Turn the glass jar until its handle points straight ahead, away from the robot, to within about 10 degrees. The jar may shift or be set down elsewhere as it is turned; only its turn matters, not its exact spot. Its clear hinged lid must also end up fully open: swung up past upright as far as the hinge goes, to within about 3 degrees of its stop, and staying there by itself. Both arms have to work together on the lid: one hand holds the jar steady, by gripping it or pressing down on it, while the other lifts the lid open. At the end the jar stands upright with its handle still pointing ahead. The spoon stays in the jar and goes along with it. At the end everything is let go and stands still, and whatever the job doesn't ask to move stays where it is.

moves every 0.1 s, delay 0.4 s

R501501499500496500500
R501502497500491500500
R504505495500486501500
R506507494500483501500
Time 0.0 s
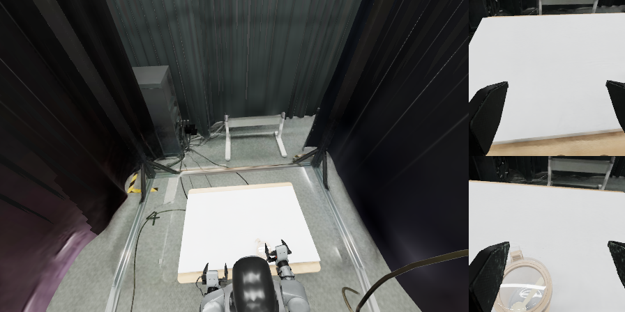C547 R541746326483529594598498518082e551731238 L468749304506530595600497495082e464717218

R508509494501481502500
R509510494501481502500
R509511494501481502500
R510513494501482501500
R510515493501482501500
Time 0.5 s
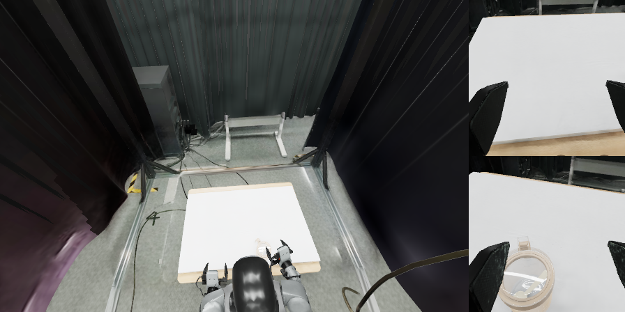C547 R541748324465530589593498537082e557729238 L468749304506530595600497495082e464717218

R510517493500482501500
R510520493500482501500
R510521494500482501500
R509523494500483501500
R507522494500484501500
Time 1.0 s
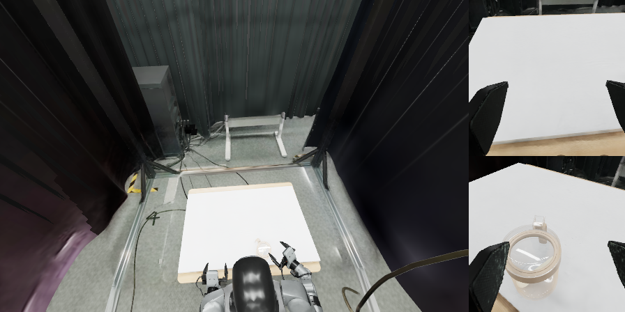C547 R542753321440528575578500562082e565728242 L468749304506530595600497495082e464717218

R507519494500488501500
R506516495500491500500
R506513497500494500500
R505510498500495500500
R504509499500496500500
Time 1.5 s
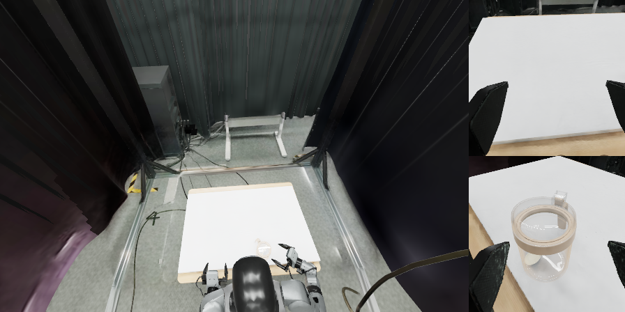C547 R544762319420527554556500583082e568730253 L468749304506530595600497495082e464717218

R503509499500496500500
R503509499500496500500
R503509499499496500500
R503506499
R503503500
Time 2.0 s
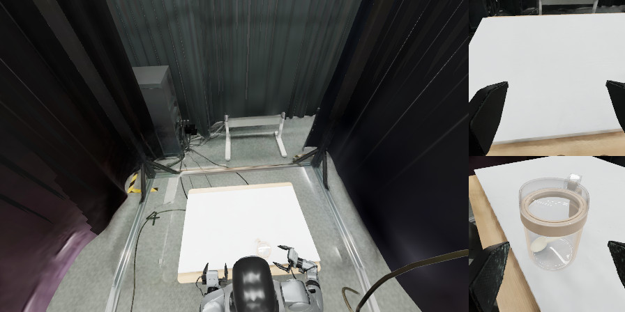C547 R544768317413526543544500590082e568732262 L468749304506530595600497495082e464717218

R502501501
R502499502
R502499502
R502499502
R502499502
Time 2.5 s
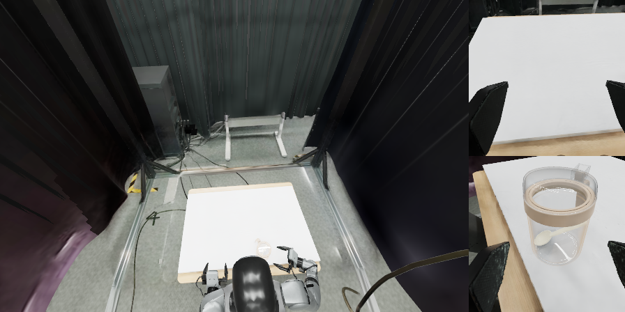C547 R545771316411526538540501592082e567733266 L468749304506530595600497495082e464717218

R502499502
R502499502
hold
hold
hold
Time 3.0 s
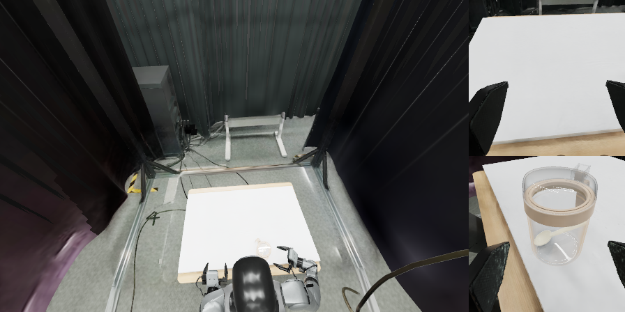C547 R545771316411526538540501592082e567733267 L468749304506530595600497495082e464717218

hold
R489504506
R478509512
R470511513
R470512511
R473510509
R475508508
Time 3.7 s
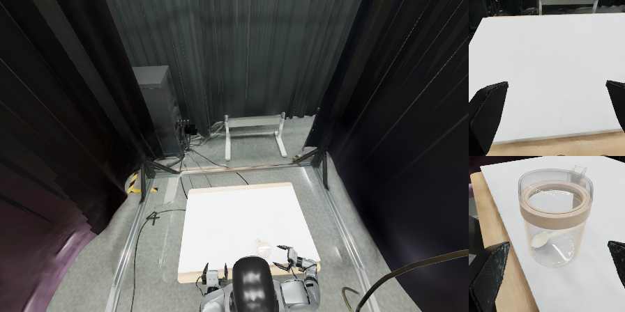C547 R543771318412526539541501591082e567733267 L468749304506530595600497495082e464717218

R481507505 L509503503500505500460
R484506504 L518506505499510501460
R489504502 L530512507498516501460
R493502501 L537516507496520502460
R495501499 L526513504497515502464
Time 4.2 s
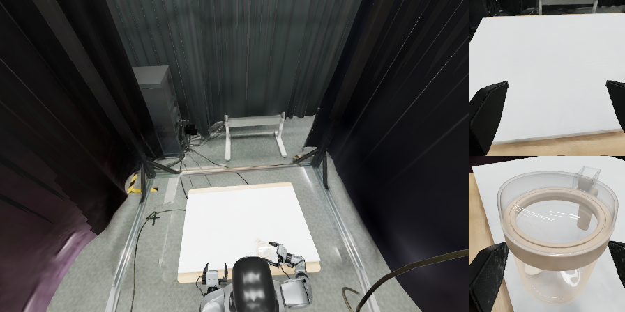C547 R533774323412526539541501591082e562736271 L468749304506530595600497495082e464717218

R495501499501499500480 L527514503496515502482
R495500500501499500480 L532515505496518502500
R494497502500502500484 L539517508496522502500
R493493503500505500484 L540519507496522502500
R494493503500504500484 L527515502496515502500
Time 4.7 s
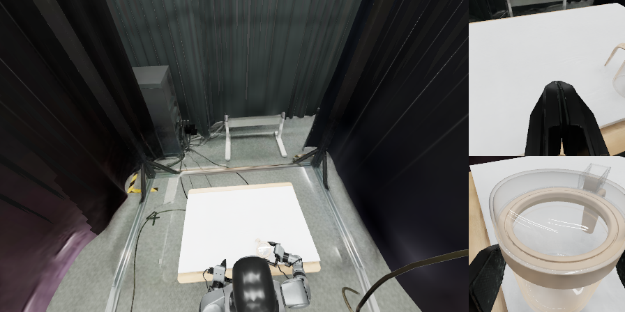C547 R530776324412527539541501591081e561736271 L479752309526530592596499473000e460723224

R491493507502508501490 L527515502496514502500
R490493512503512501490 L531515505497516502500
R491494510502511500490 L528513506497514502500
R493495510502509500490 L524514504496512501500
R493497508502508500490 L522512504497511501500
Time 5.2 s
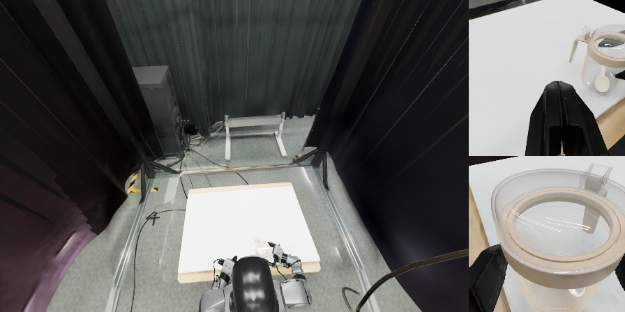C547 R529776324414528542545502589079e561736268 L493757313548533581586500449000e457731233

R492499507502507500490 L521511505498511501500
R493498506502506500490 L518509503498509501500
R494497505503505500490 L515508503498507501500
R495497503502504501490 L512506502499505501500
R495499504502504501490 L507504501499503501500
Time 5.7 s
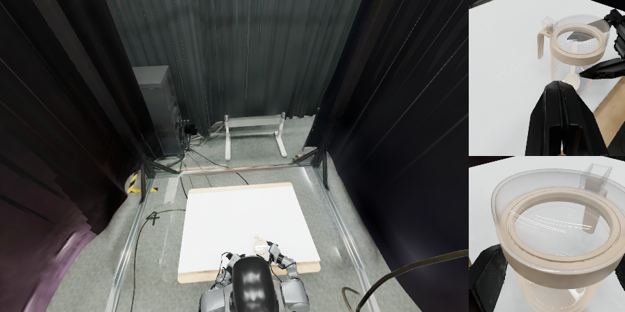C547 R525775328423528557560502580079e557738263 L505762316564536568573500432000e456737243

R494501505502506500490 L504502500
R493502505501507500490 L502500501
R493503505501508500490 L502499501
R493503504500506500490 L502499501
R495503501500503499490 L502499501
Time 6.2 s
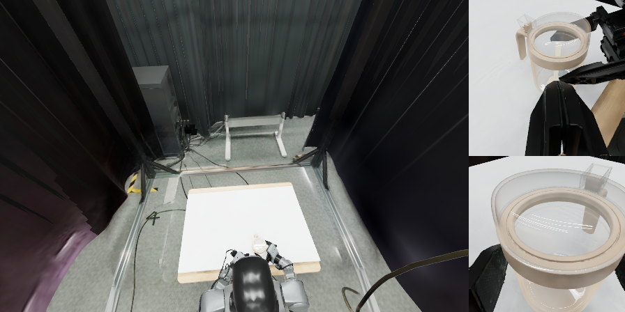C547 R524776330428527564567501575079e555738262 L509765317568538562567500426000e457739248

R497503499
R498503498
R498503498
R498503498
R498503498
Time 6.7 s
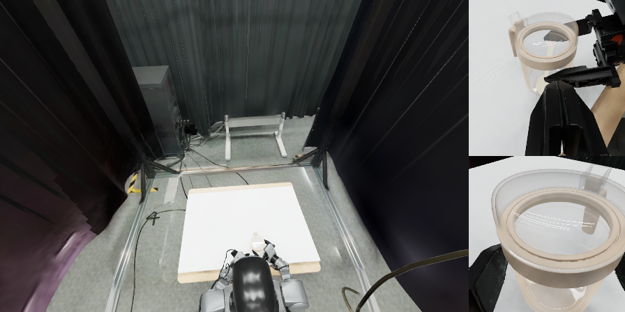C547 R522776332434525571573501568080e551739261 L510765317569539562567500426000e457739248

R499503498
R499503498
R499503498
R500503497
R500503498
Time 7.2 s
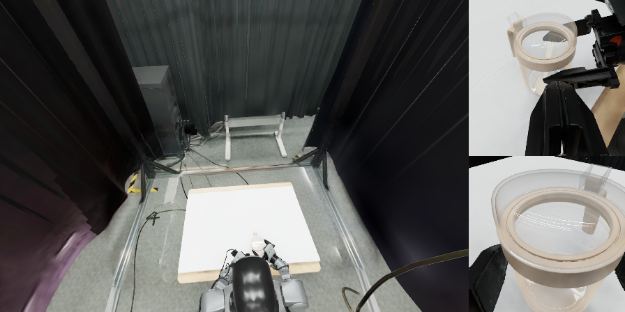C547 R522776332435525571574500568079e551739261 L510764317569539562567500426000e457739249

R499502498
R500502498
R500502498
hold
L506504511
L513508521
L515509521
L513508514
L509505509
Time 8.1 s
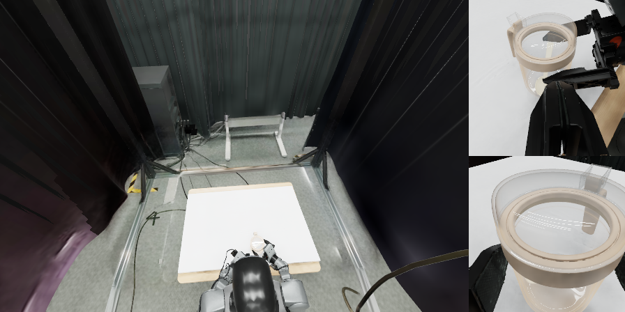C547 R522776332435525571574499568079e551739261 L510764318569538562567500426000e458739249

L507503508
R499501499 L505495506
R498501498 L503487504
R497501497 L502479505
R497501497 L502474507503500498500
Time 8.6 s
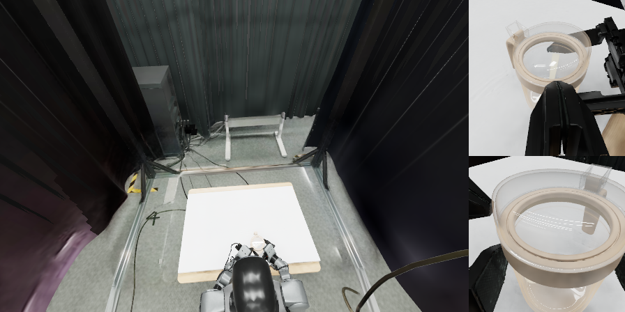C547 R522776333436525572575499567080e551739261 L516767325569539561566499425000e462741257

R497501497 L502472509503500498500
R497501497 L501470511503500498500
R497501496 L494472504503500498500
R496501496 L487476496502500498500
R497501497 L489494488
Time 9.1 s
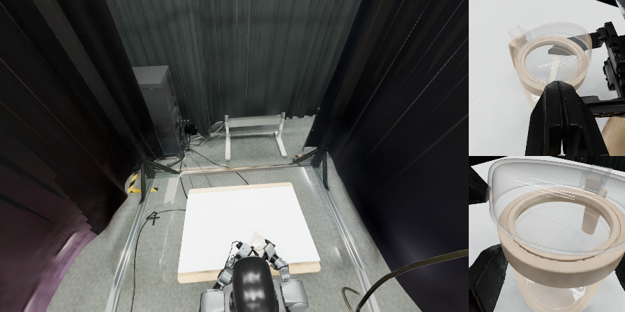C547 R523776333436525573575499566079e551739261 L516764325568542560567499425000e463742258

L493510485
L501520491
L505526497
L510519506
L513511511
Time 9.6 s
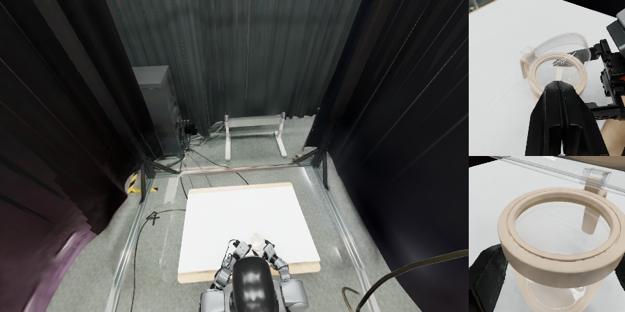C547 R522776333435525572574499567079e551739261 L513757324569540561566500425000e461741258

L512502512
L509498509
L503488507
L500478508
L499472512
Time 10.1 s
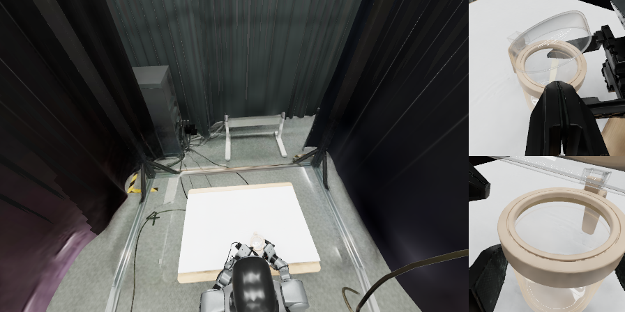C547 R522776333435525572574499567079e551739261 L516764325569538561566499425000e462741257

L499472516
L498477520
L498480522
L498486523
L498492521
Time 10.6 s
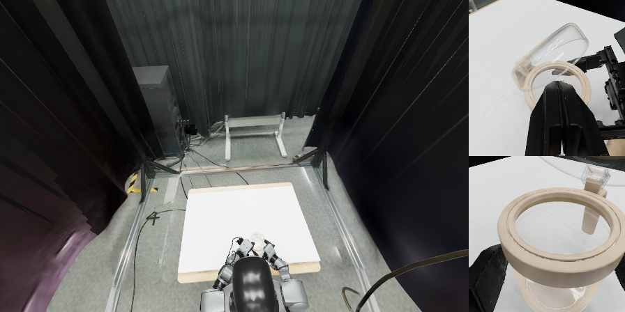C547 R522776332435525572574499567079e551739261 L517757330569539561566501425000e464742263

L497497517
L498497513
L498498511
L499498511
L499498511
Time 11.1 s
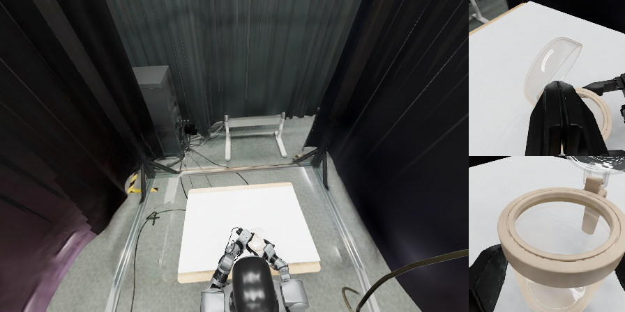C547 R522776332435525572574499567079e551739261 L517750338569539561566501425000e466741272

L499497511
L499497510
L500497509
L500496506
L500496504
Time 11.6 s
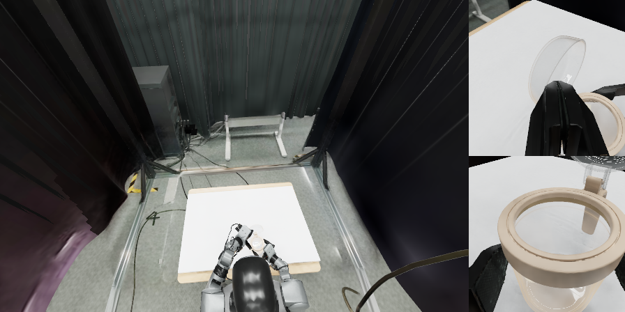C547 R522776332435525572574499567079e551739261 L516751343568540561566500425000e466740276

L500495503
L500495503
L500496503
L500495503
L500496503
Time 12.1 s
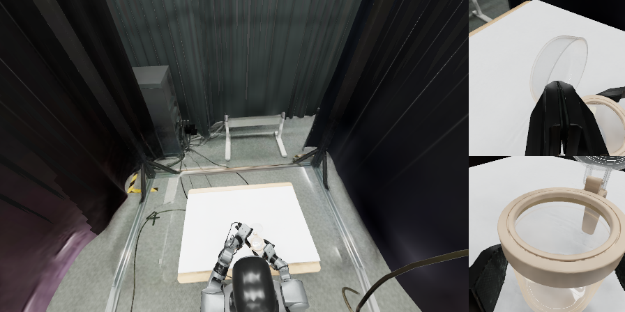C547 R522776332435525572574499567079e551739261 L516751345568540561566500425000e466739278

L500497502
L499498502
L499498502
L499498502
L499499502
L499499502
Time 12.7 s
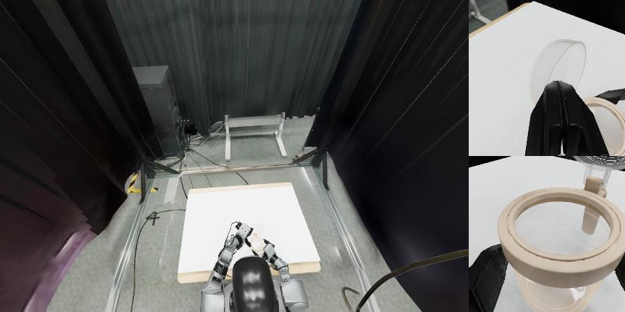C547 R522776332435525572574499567079e551739261 L516751345569539560566499425000e466739278

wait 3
L498493493
L496486484
R501501499500500500514 L489481478500500500540
L485483475498501500540
L484483476497502500540
R501489507505501501500 L485484477497502500540
R506486502505501501500 L487489479496502500537
R511488494503501501500 L488492481496502500522
R516483487 L491497484496502500507
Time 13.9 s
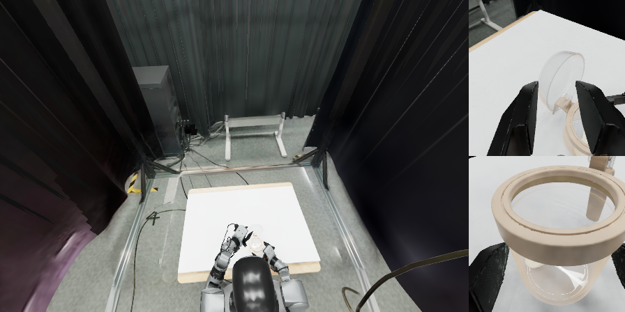C547 R522780330435530569573502568081e551739260 L511742341567537564568502427038e463740275

R517480486 L495500487496502500500
R516477489 L498503489496502500500
R511482494 L499505491496502500500
R510485496 L500506492496502500500
R509488495 L500507493496502500500
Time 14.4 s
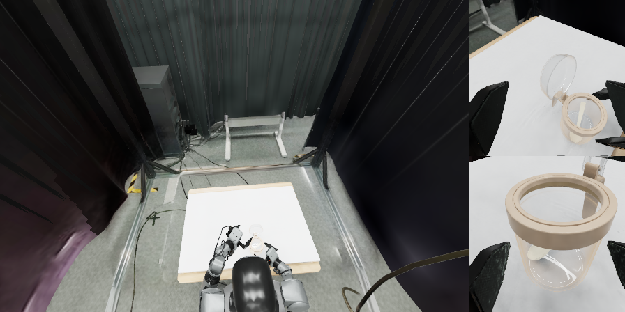C547 R525776326434528570573501568081e553738256 L506734335568536564568502427081e460739275

R510489495 L500507493496502501500
R508490496 L501507493496502501500
R508491497 L501507493496502501500
R507492497 L501507494496502500500
R508493497 L501506494496502500500
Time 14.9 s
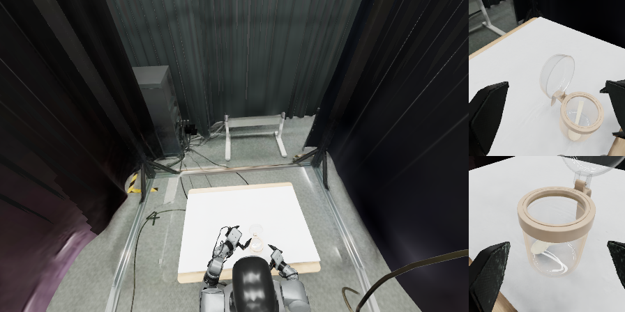C547 R529770322434528570573500568081e556735249 L505733334568535564568502427081e460739274

R508493497 L501505495497501500500
R506494499 L500504497
R505496500 L501502498
R504498501
R504499501
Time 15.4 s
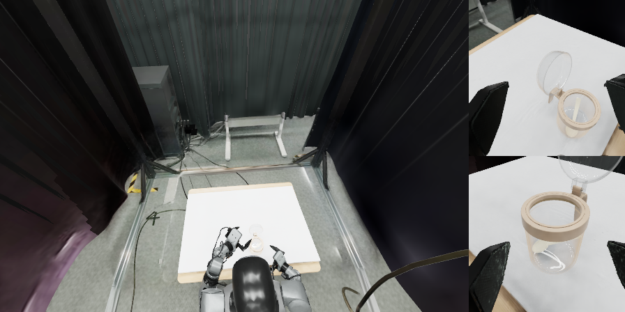C547 R531767320434527570573500569081e557734246 L505734333569537562567500426081e459739274

R504499501
R504499501
R503499500
hold
hold
hold
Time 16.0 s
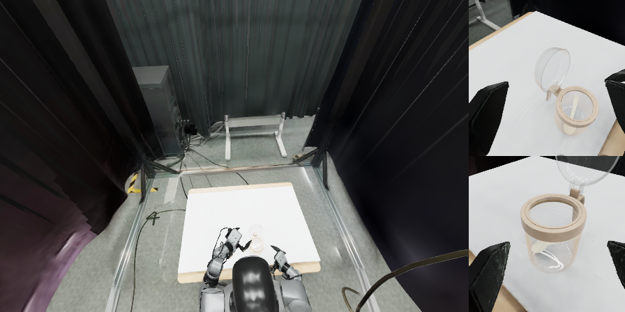C547 R532766320434527570573500568081e557733246 L505735332569538562567499426081e459739274

hold
hold
hold
hold
hold
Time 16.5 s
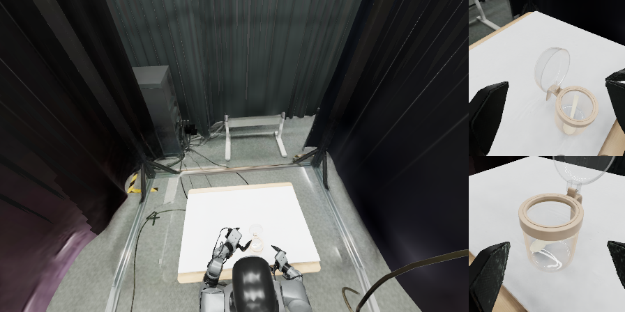C547 R533766320435527571574500568081e558733246 L505735332569538562567499426081e459739274

hold
hold
hold
hold
hold
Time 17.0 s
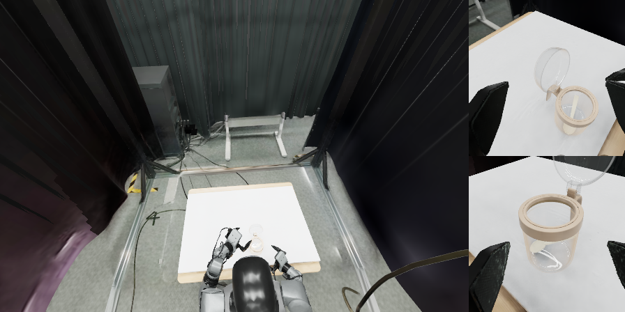C547 R533765320435526571574500568081e558733246 L505735332569538562567499426081e459739274

hold
hold
hold
hold
hold
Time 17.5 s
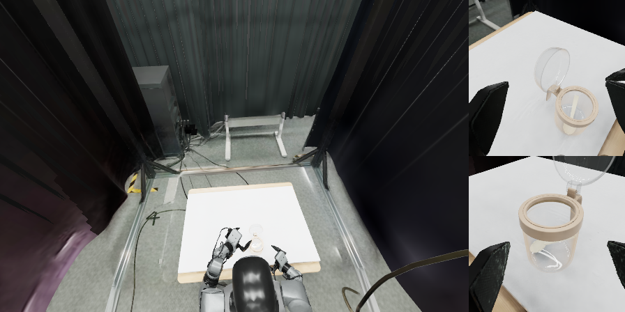C547 R533765320435526571574500568081e558733246 L505735332569538562567499426081e459739274

done
